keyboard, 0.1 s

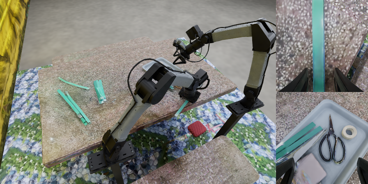R 244 592 855, -69 72 12, 18 2 98, 92. L 304 701 598, 26 91 33, 78 0 -63, 38. Camera 715, 0 73 68, 100 0 0

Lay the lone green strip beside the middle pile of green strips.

R> x1 L> d1 x1
